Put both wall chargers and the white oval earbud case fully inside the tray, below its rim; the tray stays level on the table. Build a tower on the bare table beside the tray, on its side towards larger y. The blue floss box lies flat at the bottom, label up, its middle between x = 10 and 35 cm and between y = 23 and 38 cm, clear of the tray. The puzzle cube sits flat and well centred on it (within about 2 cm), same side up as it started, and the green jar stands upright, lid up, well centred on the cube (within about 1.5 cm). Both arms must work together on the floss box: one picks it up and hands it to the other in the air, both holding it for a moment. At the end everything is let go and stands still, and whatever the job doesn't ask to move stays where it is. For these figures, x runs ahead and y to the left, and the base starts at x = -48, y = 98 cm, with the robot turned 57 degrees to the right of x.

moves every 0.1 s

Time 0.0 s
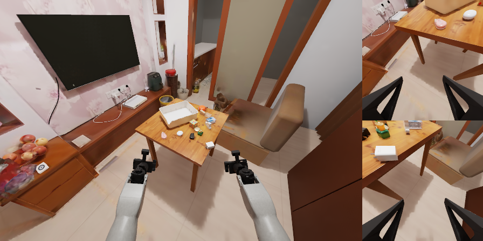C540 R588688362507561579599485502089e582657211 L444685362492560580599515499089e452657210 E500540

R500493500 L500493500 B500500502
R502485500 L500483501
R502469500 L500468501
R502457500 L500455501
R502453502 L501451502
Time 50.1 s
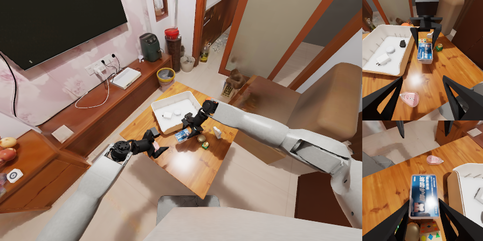C557 R505663331443574465449502586059e621609283 L479652318570556544554500416089e401629193 E500557

R472494491 L508502507
R481496495 L506504505
R492497500 L502502504
R497497502 L501500504
R500497503 L501500502
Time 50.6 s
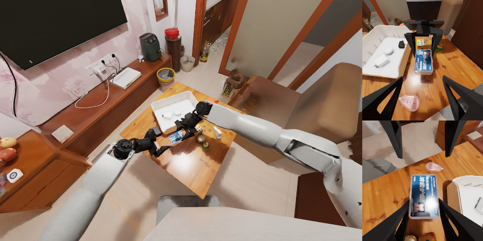C557 R499662329443574465449501586059e617611284 L481653319571556543552500415089e401630195 E500557

R500497503 L500500502
R500498502
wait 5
L504504502
L508508503
L513512506
L514512508
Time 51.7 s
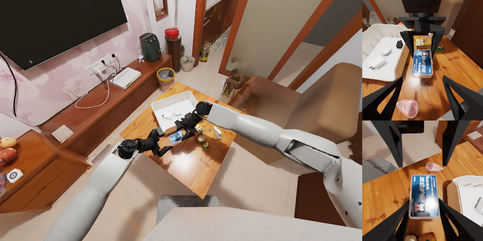C557 R499662329443574465449501586059e617611284 L485657320571556542552499414089e404632197 E500557

L513510509
L507504506
L505503506
L505505505
L506506505
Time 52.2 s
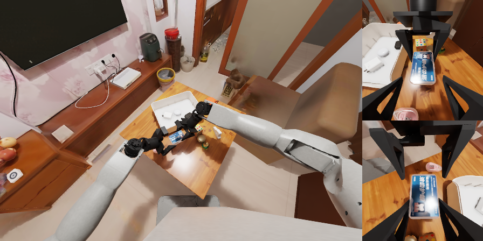C557 R499662329443574465449501586059e617611284 L489660323571556543552499415089e407635200 E500557

L506504504
L503502503
L503502504
L504503504
L503502503
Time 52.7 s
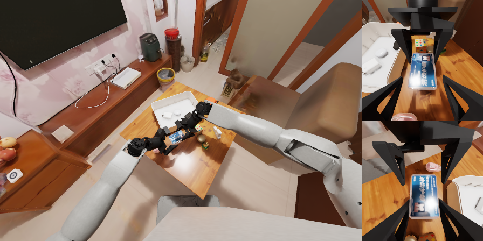C557 R499662329443574465449501586059e617611284 L491662324571556543552499415089e409636201 E500557

L502501502
L501501502
L501501502500500501494
L501501501500500501494
L499500501500500500488
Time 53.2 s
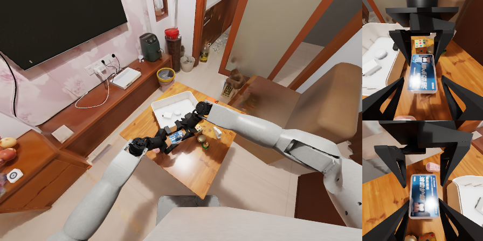C557 R499662329443574465449501586059e617611284 L492662325571556543552500414081e409636202 E500557

L499500501500500500488
L499501500500500500488
L499500500500500500488
L499500500500500500488
L499500500500500500488
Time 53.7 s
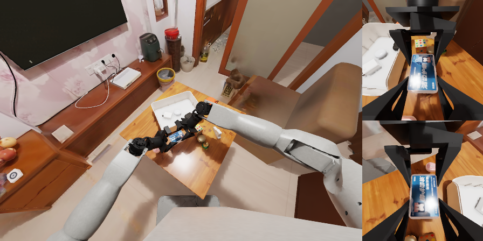C557 R499662329443574465449501586059e617611284 L492662325571556543552500414059e409636202 E500557

L499500500500500500488
L500500500500500500494
L500500500500500500494
L500500500500500500494
L500500500500500500504
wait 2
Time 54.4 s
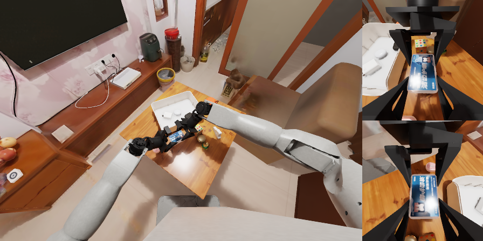C557 R499662329443574465449501586059e617611284 L492662325571556543552500414058e409636202 E500557

R500500500500499500532
R500500500500499500532
R500500501501500500522
hold
hold
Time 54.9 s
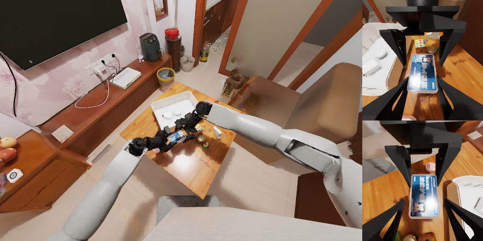C557 R499662329443574465449501586089e618610284 L492662325571556543552500414058e409636202 E500557

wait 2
R503495502
R507489504
R517480503 L497494501
R529474503 L493488503
R545477495 L481480508
R554485486 L472473512
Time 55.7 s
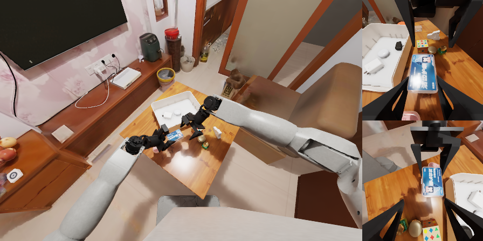C557 R509652329442574466448499586089e626605282 L487658326571556542552499415058e407635203 E500557

R539495486 L479481510
R541502480 L470487513
R542502473 L457491516
R532500475 L465493514
R541504479e530493469 L456500519501498503500
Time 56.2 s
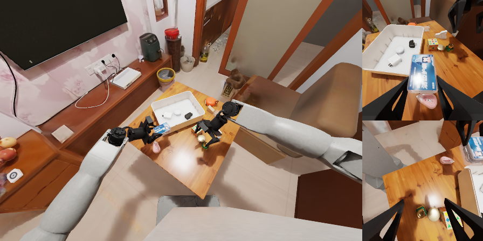C557 R529651319443574465449501586089e643600270 L470652333570557543553500415058e399630206 E500557

R527502487e518497479 L478500509
R531500478 L468499512
R523503482 L474498511
R534502478 L460504517
R526502486 L475505512
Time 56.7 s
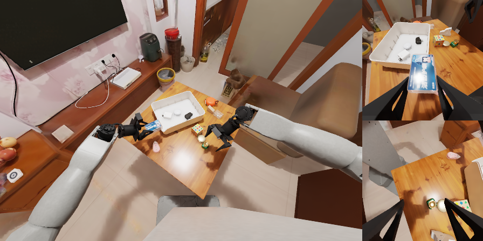C557 R541651312443575466448500586089e653596260 L457653338571556543552500415058e395626208 E500557

R534501478 L468507514
R525501485 L476505510
R532500479 L473519513
R525501485 L483518508
R534501479 L480529509
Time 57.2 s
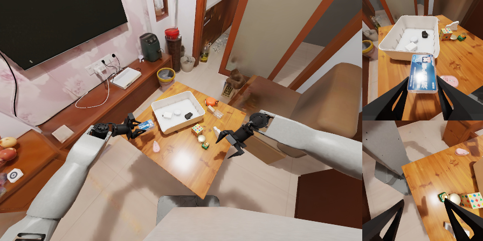C557 R555651304443574465448500586089e663588249 L445660342570557543552501415058e393625211 E500557

R526501485 L487521506
R532501479 L493531504
R525500485e512487479 L498521502
R532500479 L501529502
R525502483 L499522502
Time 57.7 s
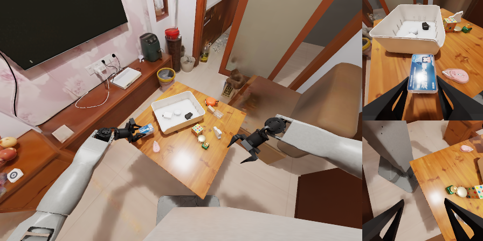C557 R568650297443575466449499586089e670579238 L442674343571557542552500414058e396627212 E500557

R532503477 L499521503
R541501474 L500522502
R541501473 L501518503
R540501477 L501515503
R526501485 L501509502
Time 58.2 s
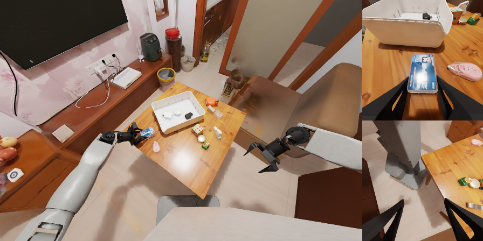C557 R586651287444575466449500586089e676566227 L442683343571557542552500414058e399630213 E500557

R516500488 L500504503
R506500493 L500502502500500499523
R502500496 L500501501500500499523
L501500501500500500516
hold
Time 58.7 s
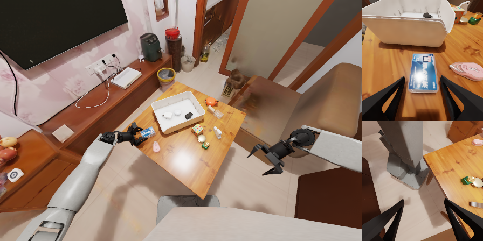C557 R588651285443575466448500586089e677563225 L441684343571556543552500415080e399630214 E500557

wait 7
L498494499
L496487498
L491473494499502502500
L486460491498505503500
L492449491497512508500
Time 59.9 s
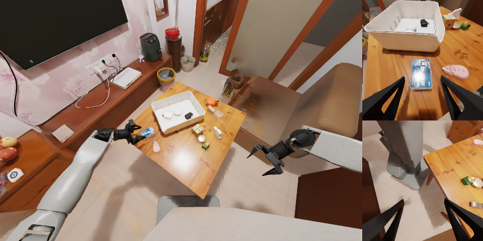C557 R588651285443575466449500586089e677563225 L440673341572558537547498412080e395626214 E500557

L502444492496516512500
L520456499498517512500
L523473505500513509500
L529486506499512508500
L527492502498511508500
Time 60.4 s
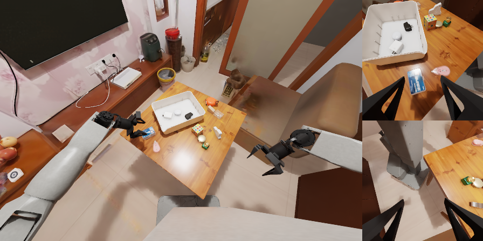C557 R588651285443575466449500586089e677563224 L451659339567572516524499403080e387618226 E500557

L530492504499512508500
L528490509501512508500
L531491511502513508500
L531493508501513508500
L543494508501518512500
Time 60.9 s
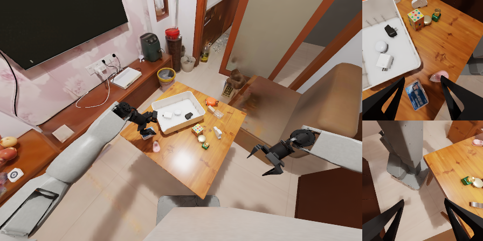C557 R588651285443575466449500586089e677563224 L466659340557582499500499400080e392617241 E500557

L554494510502524516500
L567493513505529519500e538495570
L576493515507533521500e547490579
L585493516510537523500e554485585
L592492517512541525500e564480590
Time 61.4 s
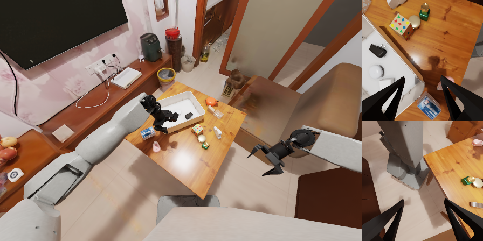C557 R588651285443575466449500586089e677563224 L486659342538592488470499405080e403617261 E500557

L600491518515543526500e572476592
L607491519517544526500e581471593
L610496520519543525500e586470587
L610501520520542523500e590469581
L594512518518536519500e579473565
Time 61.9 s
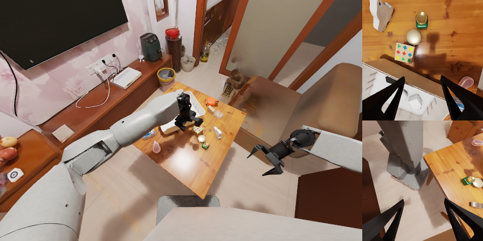C557 R588651285443575466449500586089e677563224 L513662346513599490437501423080e421612282 E500557

L575522515515529515500e567479549
L550522512511519510500e546485532
L525518508506509505500e525491516
L506507505502502501500
L493502506
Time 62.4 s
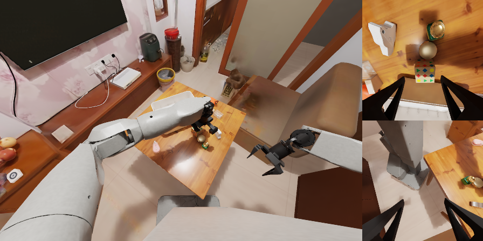C557 R588651285443575466449500586089e677563224 L531669348501600500421501439080e437607293 E500557

L493502503
L497501502
L498501502
L498501501
hold
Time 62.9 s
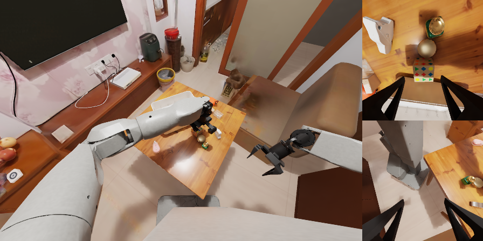C557 R588651285443575466449500586089e677563224 L530670348501600500421501438080e437607293 E500557

hold
hold
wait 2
L498505502
L496510504
L494517504499498501500
